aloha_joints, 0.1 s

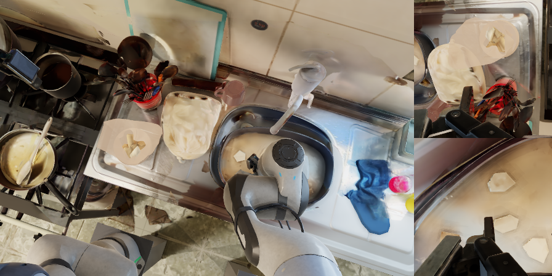R joints 5 -12 13 -157 5 144 43, 358 -124 274, -4 0 -100, 47 88 -2, 52. L joints 0 -18 28 -95 -2 68 26, 332 434 694, -10 -23 -97, 0 97 -24, 88. Camera 186 -1 1368, 22 7 -97, 30 -95 0
[0.008, -0.319, 0.489, -1.653, -0.030, 1.186, 0.461, 1.00, 0.088, -0.206, 0.235, -2.748, 0.079, 2.511, 0.744, 0.59]

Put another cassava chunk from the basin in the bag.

[0.008, -0.319, 0.489, -1.653, -0.030, 1.186, 0.461, 1.00, 0.028, -0.146, 0.211, -2.742, 0.029, 2.570, 0.782, 0.59]
